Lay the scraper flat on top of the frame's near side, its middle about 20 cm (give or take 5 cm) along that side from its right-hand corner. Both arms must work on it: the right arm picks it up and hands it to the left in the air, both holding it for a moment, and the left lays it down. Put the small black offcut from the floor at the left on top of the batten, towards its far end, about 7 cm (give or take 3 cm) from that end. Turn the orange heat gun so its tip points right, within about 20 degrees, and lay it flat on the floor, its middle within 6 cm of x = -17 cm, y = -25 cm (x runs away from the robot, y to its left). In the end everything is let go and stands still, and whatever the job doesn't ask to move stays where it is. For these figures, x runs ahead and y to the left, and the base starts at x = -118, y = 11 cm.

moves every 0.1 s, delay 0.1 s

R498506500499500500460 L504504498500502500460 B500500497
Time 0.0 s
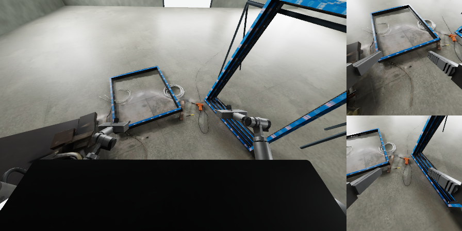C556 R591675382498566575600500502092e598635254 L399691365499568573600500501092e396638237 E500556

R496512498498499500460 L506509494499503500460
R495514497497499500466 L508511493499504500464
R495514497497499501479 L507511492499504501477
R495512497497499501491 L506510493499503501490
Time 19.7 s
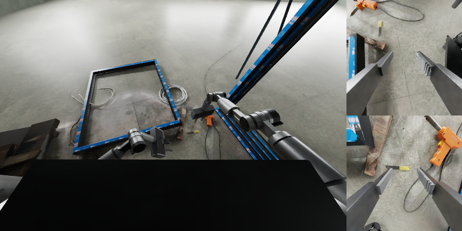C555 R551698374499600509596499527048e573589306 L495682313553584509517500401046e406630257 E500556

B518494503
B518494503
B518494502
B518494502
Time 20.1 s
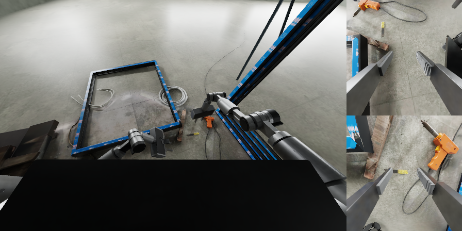C556 R552700369499600509597499526048e572592301 L495685309553584509516500401046e405633254 E500556

B518494502
B518494502
B518494502
B518494502
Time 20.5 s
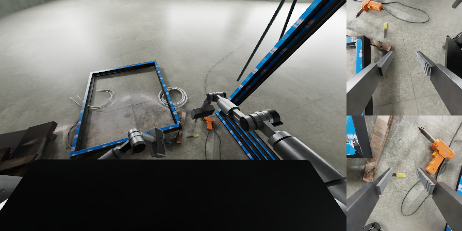C556 R552696372499600509596499527048e573588304 L495680312553584509516500401046e405629256 E500556

B518494502
B518494502
B518494502
B518494502
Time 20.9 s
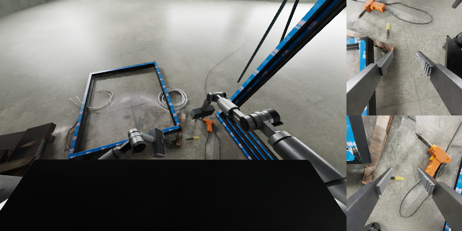C556 R552702372499600509596499528048e574594305 L496687312553584510517500401046e407635255 E500556

B518494503
B518493503
B518493502
B518493502
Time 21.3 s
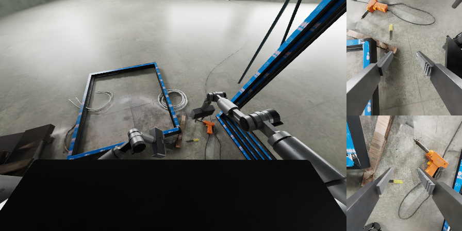C556 R554700371499600509596499528048e575592303 L498685310553584510517500402046e409633253 E500556

B518494502
B518494502
B518494502
B518494502
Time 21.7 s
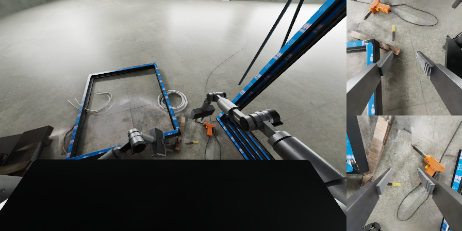C556 R554699372499600509596499528048e575591305 L498684311553584510517500402046e408632255 E500556

B518494502
B518494502
B518494503
B518494503
